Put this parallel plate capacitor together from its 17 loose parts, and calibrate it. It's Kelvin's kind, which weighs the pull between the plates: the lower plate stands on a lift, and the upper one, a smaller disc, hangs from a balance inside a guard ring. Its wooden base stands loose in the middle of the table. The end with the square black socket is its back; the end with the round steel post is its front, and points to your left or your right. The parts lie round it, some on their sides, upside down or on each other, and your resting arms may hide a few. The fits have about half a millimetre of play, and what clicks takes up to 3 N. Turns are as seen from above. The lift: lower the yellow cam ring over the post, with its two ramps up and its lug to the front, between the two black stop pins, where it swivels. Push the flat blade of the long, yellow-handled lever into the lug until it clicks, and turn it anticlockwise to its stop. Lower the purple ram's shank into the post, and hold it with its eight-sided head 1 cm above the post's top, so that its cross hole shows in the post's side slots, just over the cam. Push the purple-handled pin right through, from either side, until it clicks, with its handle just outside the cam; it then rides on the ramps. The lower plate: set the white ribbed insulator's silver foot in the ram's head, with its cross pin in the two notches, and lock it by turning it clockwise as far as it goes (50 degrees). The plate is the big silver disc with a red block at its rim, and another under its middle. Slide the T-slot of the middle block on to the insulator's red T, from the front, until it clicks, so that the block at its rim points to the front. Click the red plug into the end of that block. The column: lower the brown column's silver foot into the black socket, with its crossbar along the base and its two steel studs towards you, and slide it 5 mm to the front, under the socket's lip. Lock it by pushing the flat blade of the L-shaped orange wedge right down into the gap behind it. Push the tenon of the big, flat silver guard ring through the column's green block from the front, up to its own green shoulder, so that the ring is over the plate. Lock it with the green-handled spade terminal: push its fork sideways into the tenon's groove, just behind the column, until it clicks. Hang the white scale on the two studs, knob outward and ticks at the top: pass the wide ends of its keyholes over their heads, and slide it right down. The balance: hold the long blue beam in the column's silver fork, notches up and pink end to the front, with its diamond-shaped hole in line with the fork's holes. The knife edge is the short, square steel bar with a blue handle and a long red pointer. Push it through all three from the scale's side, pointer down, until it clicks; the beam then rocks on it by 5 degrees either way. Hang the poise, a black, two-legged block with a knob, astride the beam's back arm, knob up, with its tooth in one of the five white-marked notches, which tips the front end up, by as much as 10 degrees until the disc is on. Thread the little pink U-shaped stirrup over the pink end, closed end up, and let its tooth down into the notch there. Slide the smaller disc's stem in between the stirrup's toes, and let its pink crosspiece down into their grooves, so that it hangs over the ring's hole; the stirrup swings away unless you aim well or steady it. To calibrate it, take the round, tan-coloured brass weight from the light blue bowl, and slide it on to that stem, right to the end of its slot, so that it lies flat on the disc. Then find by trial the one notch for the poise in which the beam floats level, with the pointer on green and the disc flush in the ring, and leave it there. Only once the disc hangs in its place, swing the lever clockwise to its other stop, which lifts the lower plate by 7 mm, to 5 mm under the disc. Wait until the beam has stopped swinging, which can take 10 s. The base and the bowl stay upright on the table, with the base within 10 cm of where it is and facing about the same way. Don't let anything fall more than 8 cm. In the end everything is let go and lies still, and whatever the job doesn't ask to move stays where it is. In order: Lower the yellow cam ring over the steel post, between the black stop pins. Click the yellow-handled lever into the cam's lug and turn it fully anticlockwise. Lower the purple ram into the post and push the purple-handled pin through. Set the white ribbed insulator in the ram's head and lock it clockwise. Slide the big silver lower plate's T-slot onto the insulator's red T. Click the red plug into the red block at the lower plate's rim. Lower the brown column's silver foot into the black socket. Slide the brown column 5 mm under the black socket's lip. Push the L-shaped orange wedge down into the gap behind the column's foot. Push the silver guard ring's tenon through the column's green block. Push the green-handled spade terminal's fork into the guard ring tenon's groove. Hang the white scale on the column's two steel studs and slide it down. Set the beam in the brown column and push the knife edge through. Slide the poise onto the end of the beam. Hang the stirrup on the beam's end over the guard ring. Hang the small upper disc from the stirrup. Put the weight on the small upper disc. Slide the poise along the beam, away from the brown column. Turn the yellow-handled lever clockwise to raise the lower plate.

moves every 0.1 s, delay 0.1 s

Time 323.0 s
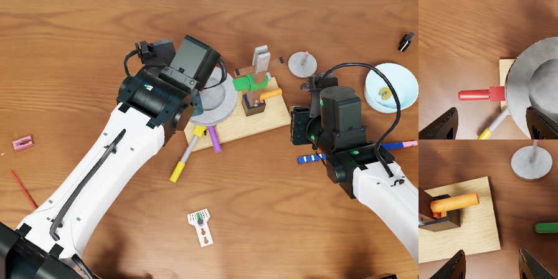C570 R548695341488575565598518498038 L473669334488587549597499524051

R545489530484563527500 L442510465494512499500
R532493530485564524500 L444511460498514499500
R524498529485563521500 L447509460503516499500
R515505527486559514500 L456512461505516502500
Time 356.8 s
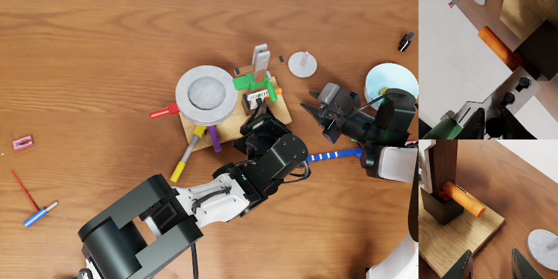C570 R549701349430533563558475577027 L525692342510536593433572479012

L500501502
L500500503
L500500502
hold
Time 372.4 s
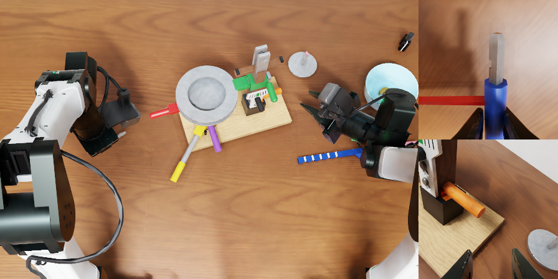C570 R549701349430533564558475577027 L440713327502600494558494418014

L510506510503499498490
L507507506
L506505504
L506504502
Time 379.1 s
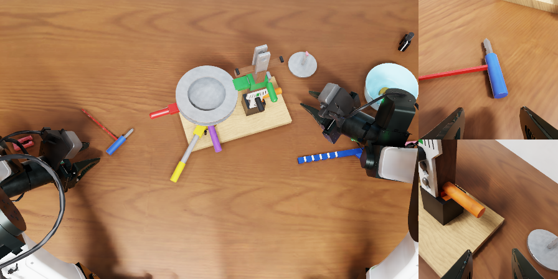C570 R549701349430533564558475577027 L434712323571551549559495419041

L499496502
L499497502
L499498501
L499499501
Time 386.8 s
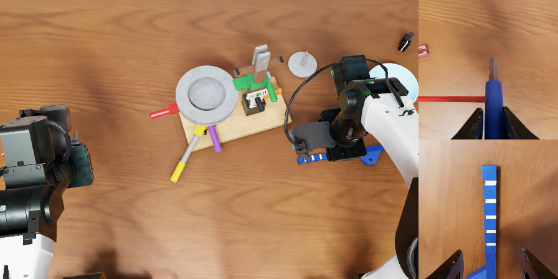C570 R562706321499600500485500599040 L437673311494582557599500511014

hold
R500506500
R500512500
R500520498
R500528495
R501534490496500499500
R501536488494500499500
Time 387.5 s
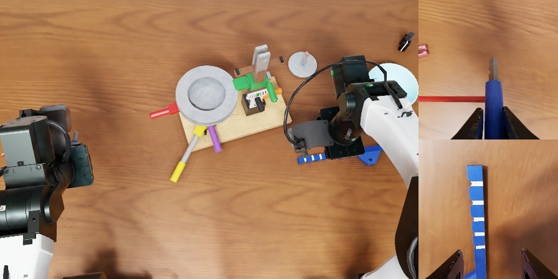C570 R562709324499600506485494599040 L437673311494582557599500511014

R501534487493500499500
R501531487494500499500
R501527487494500499500
R501524487494500499500
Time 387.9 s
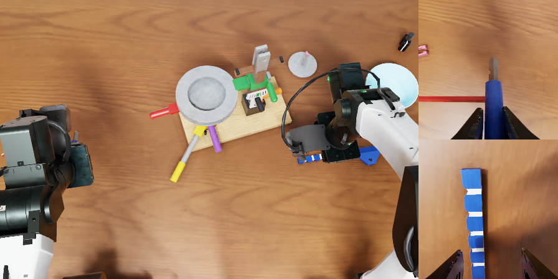C570 R562714324499600505485494599040 L437673311494582557599500511014

R500521487494500499500
R500519488494500499500
R501518488494500499500
R501517488494501499500
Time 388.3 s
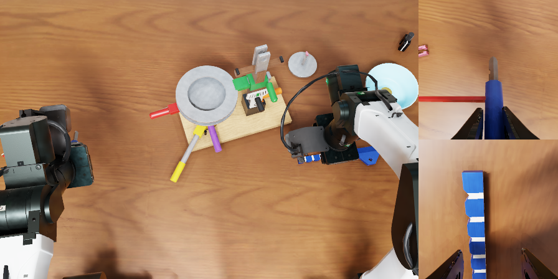C570 R561715324499600505484495599040 L437673311494582557599500511014

R501516488495501499500
R501516488495501499500
R501513490495501499500
R501508495
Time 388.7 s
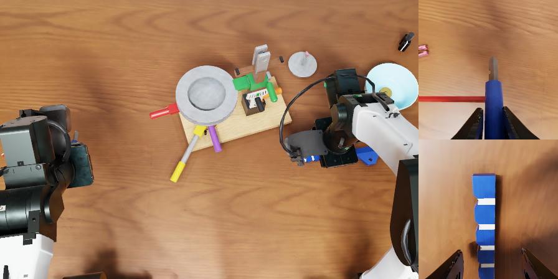C570 R562719321500600501484499599040 L437673311494582557599500511014

R500503498
hold
hold
hold
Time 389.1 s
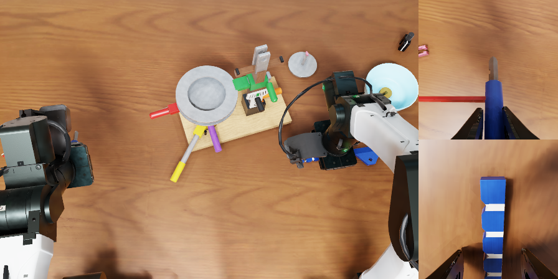C570 R562719321500600500485500599040 L437673311494582557599500511014

hold
R500500500500500500460
R500500500500500500460
R500500500500500500484
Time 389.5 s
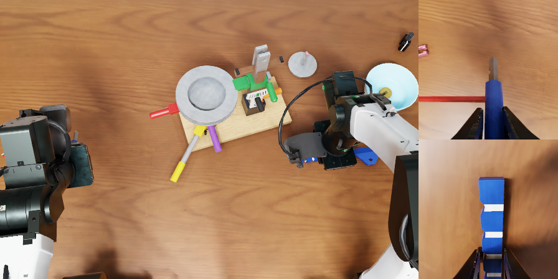C570 R562719321500600500485500599013 L437673311494582557599500511014

R500500500500499500488
R500500500500499500488
R500500500500499500488
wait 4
R500499500
R500497499500500500490
R501492499
R500487500500502500490
R500474503503507501490
R500461509508513503490
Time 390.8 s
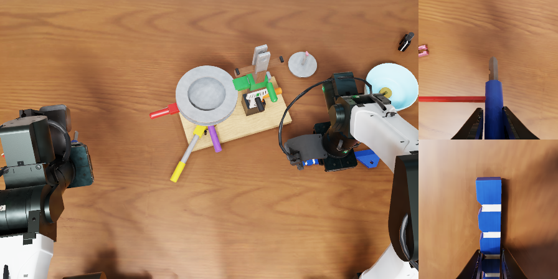C570 R562718318501600495487505599013 L437673311494582557599500511014

R497439517517525507490
R493423522523535510490
R489413520525546518490
R486409517526554524490
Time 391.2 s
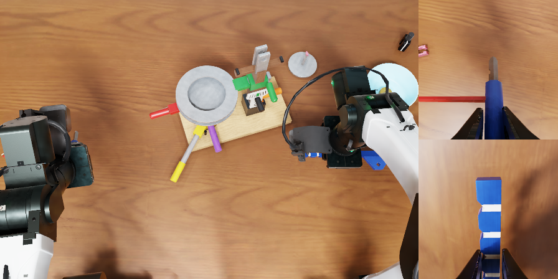C570 R560701321497599513511487599013 L437673311494582557599500511014

R482409516524557533490
R479409516523557540490
R475411518521554548490 L509502499500500496490
R472410520519550553490 L517504498500500493490
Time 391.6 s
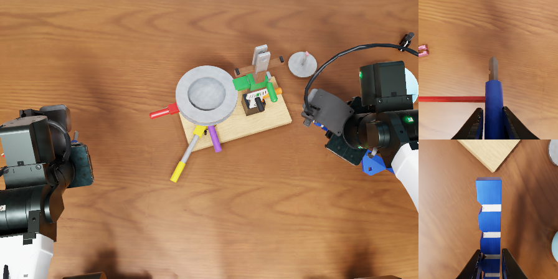C570 R555677325483588544565476572013 L437673311494582557599500511014

R470410521515544558490 L536511493498502487490
R469411520513539562490 L551517488497503482490
R470413520510533566490 L567523482494503477490
R472416518506528568490 L574528479492502474490
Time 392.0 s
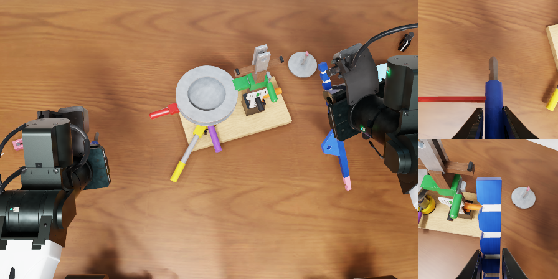C570 R546649337465556575593516532014 L454676308511583555599485503014

R474428519502522568490 L578525485493498473490
R477439520499517568490 L578522488493494473490
R484460522495514567490 L576517495494489474490
R489481525490511565490 L571517501494485476490
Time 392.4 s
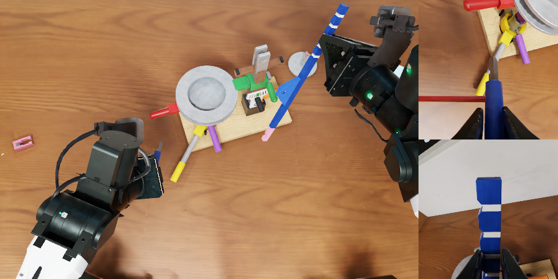C570 R540629345456521588575562523014 L480678307535577553592461497014

R496504527487509560490 L562513509497481479490
R503515528487509556490 L553510514500479481490
R512525524487510549490 L545503521504477481490
R519531521488512544490 L539496526507476480490
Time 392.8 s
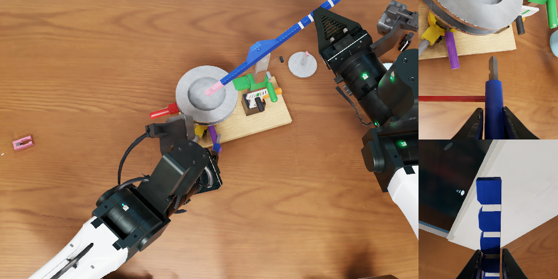C570 R540632355458502591533593513014 L505677312546564561579438505014

R520534515489511535490 L535488530509474478490
R519534511491510528490 L533481532512473475490
R515527507493508519490 L529473531513473472490
R512521504495506513490 L524471528514473470490
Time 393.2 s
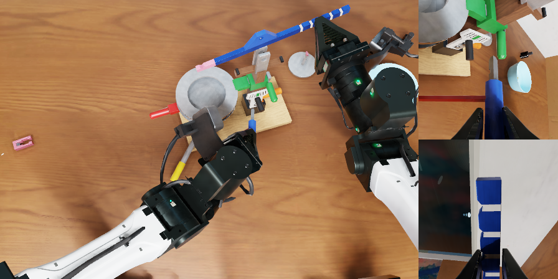C570 R544647359467501594505600501014 L523668323546536581551415509014

R508510502498504508490 L515473523512474470490
R505502501500503505490 L509477518511475471490
R504498501501502503490 L501483513509477473490
R505496501502502503490 L498486509508479475490
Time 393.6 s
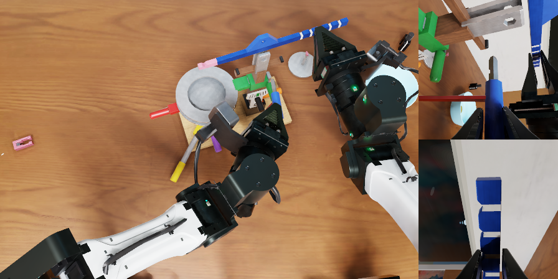C570 R545651359468502595502600499014 L529660329537512592522402504014

R504495501502501502490 L495494506505483480490
R504495500 L495499504503486484490
R503493500 L494502505502490490490
R503493500 L495503507501493494490
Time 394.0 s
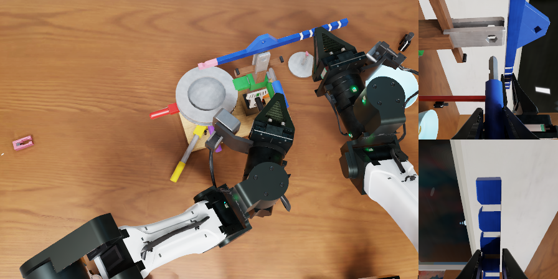C570 R545651359468502595502600499014 L528657331524500597502400500014

R503492500 L495503507500496497490
R503493500 L496502507
R503494500 L497501506
R502494500 L496502506
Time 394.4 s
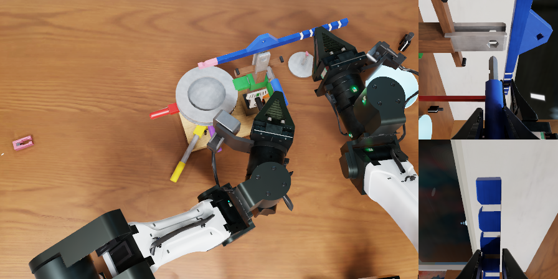C570 R545651359468501595501600499014 L528657332522499598500400499014

R502495500 L496503505
R502495500 L497503504
R502495500 L498503503
R501496500 L498503503
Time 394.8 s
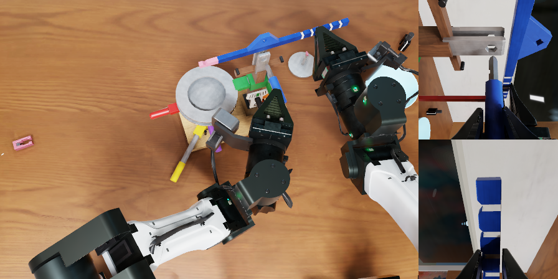C570 R545650359469501595500600499014 L528657333521499598500400499014

R500496500 L498503503
R500496500 L498503502
R500496500 L499501501
R500496500
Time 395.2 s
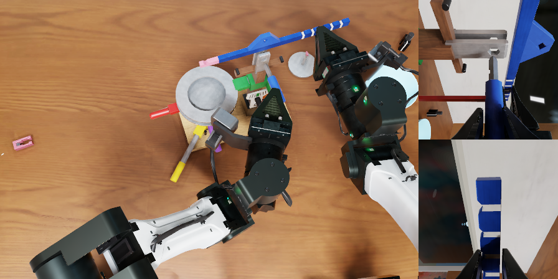C570 R545650359469501595500600499014 L527658333521499598499400500014

R500496500
R500496500
R500496500
R500496500
R500497500
R500498500
hold
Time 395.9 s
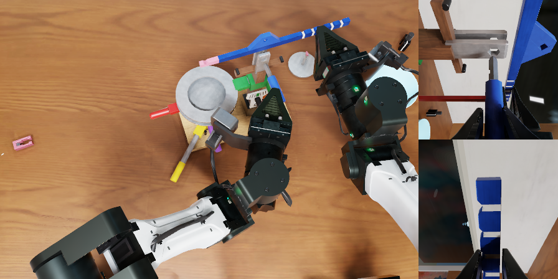C570 R545650359469500595500600500014 L527658333521499598499400500014

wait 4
R500501499500501501490
R499503499500502501490
R499505499
R499507499
R498509499
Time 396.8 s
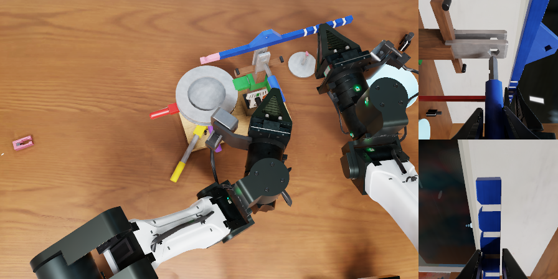C570 R546648359471498596499600502014 L527658333521499598499400500014

R498509498
R498509498
R497509498
R498509498
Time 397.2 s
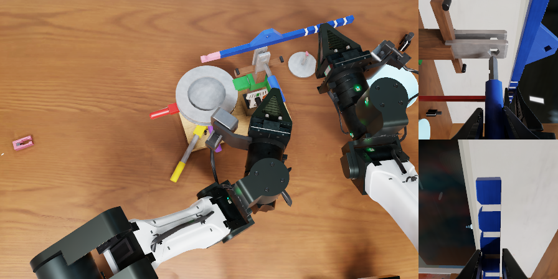C570 R546648360471498596499600502014 L527658333521499598499400500014

R498509498
R498509498
R498507499
R499504500
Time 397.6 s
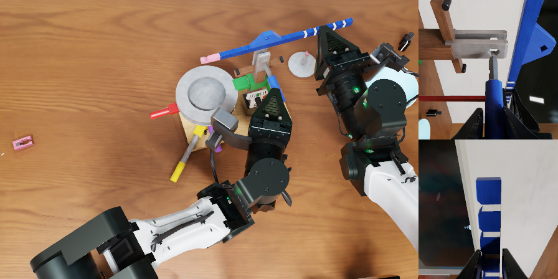C570 R546650359471499596499600501014 L527658333521499598499400500014

R499502500
R500502500
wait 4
R499501500
R499502500
R499503500
R499503500
R499503501
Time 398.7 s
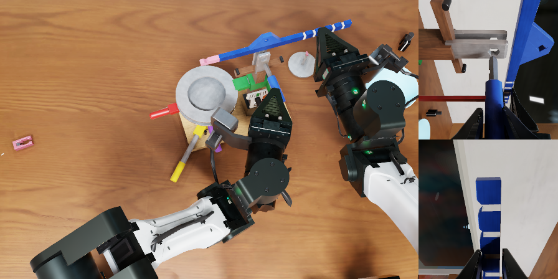C570 R546650359471499596499600501014 L527658333521499598499400500014

R499504501
R499504501
R499505501
R500506502
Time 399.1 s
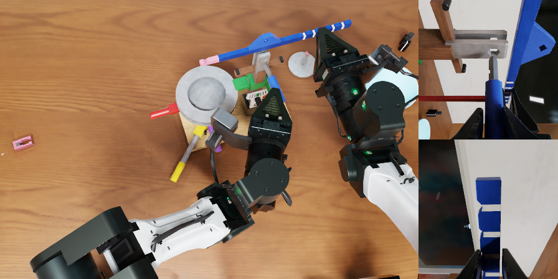C570 R546650359471499596499600501014 L527658333521499598499400500014

R500506502
R500506502
R500507502
R500508502
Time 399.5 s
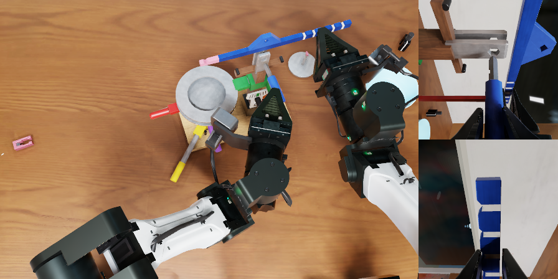C570 R546651359471499596499600501014 L527658333521499598499400500014

R500507502
R500505501
R500502500
R500501500
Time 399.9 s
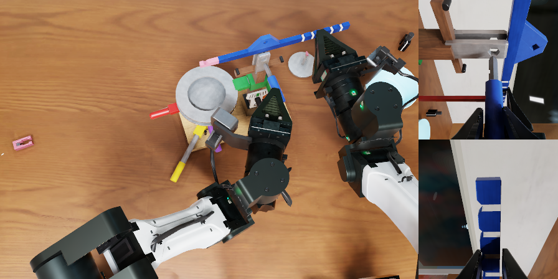C570 R546652359471500596499600500014 L527658333521499598499400500014

R500502500
R500503500
R500505501
R500504501
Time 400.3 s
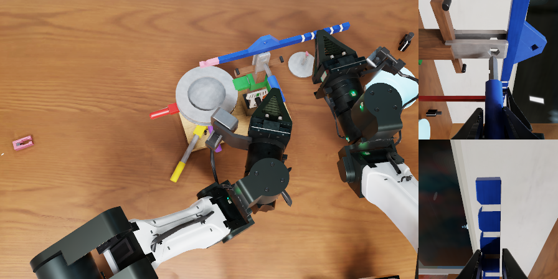C570 R546653359471499596499600501014 L527658333521499598499400500014

R500503500
hold
hold
hold
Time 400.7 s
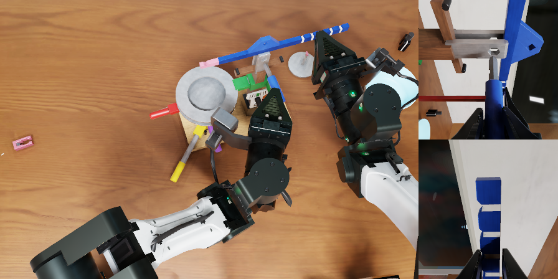C570 R546653359471499596499600500014 L527658333521499598499400500014

hold
R500502500
R500503501
R500507501
R500510501
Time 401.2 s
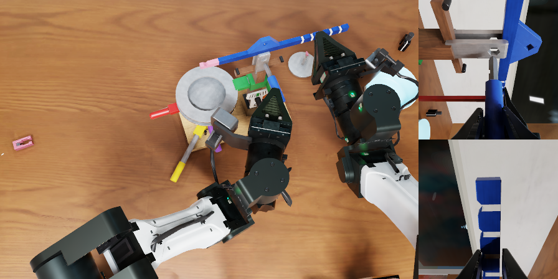C570 R546654359471499596499600501014 L527658333521499598499400500014

R500513500
R500513500
R500512500
R500511501
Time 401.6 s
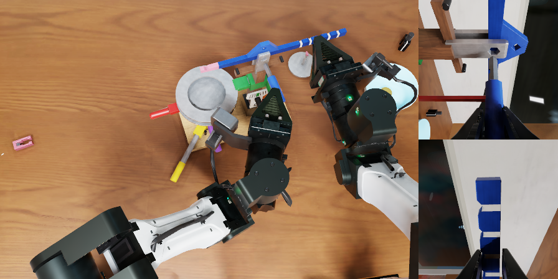C570 R546658359471499596499600501014 L527658333521499598499400500014

R500508500
R500507500
R500507500
R500507500
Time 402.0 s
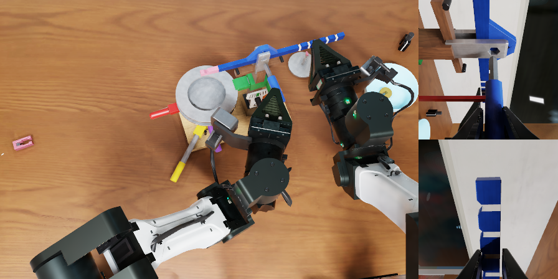C570 R546661359471499596499600501014 L527658333521499598499400500014

R500508500
R500505500
R500503501
R500503500
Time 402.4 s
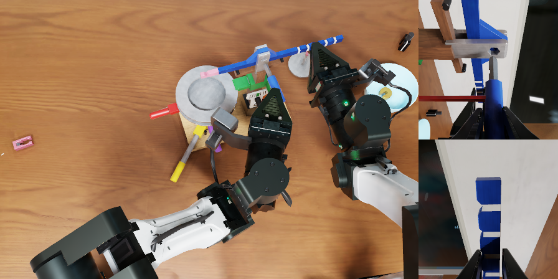C570 R546663359471499596499600500014 L527658333521499598499400500014

R500503500
R500503500
hold
hold
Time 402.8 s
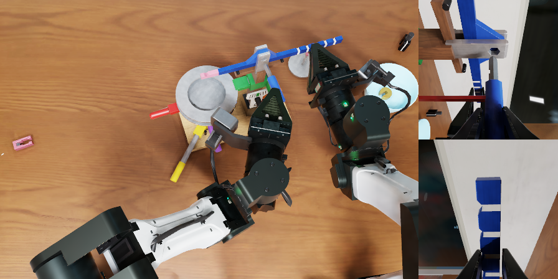C570 R546663359471500596499600500014 L527658333521499598499400500014

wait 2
L500500501500501500490
L500500503500502499490
L500499503
L501499503
L503499501
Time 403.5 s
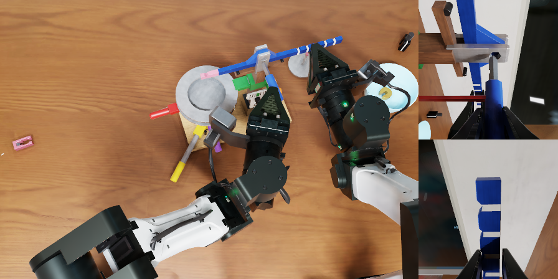C570 R546663359471500596499600500014 L526658334520500598499400500014

L503499500
L503499500
L503499500
L502499500
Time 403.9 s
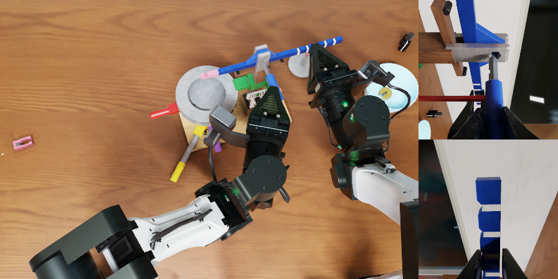C570 R546663359471500596499600500014 L527658334522500598499400500014

hold
hold
hold
hold
